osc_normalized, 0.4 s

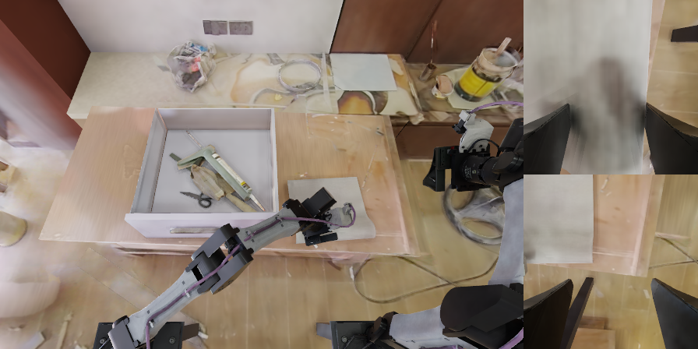R 359 -457 367, 56 6 -83, 9 -100 -1, 75. L 309 -194 60, 1 -55 -84, -99 -9 5, 66. Camera 63 0 977, 45 -1 -89, 0 -100 1

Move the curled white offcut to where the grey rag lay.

[0.000, 0.000, 0.000, 0.000, 0.000, 0.000, -0.73, 0.028, -0.018, -0.103, -0.028, -0.022, 0.062, 0.41]
